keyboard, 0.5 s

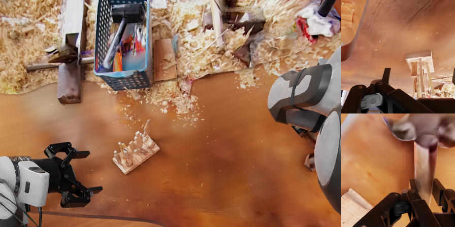R 344 920 381, 2 100 -2, -84 0 -54, 29. L -180 895 262, 65 71 28, -39 0 92, 89. Camera 958, 0 91 42, 100 0 0

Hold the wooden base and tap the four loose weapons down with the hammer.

R> a9 r21 e3 x28
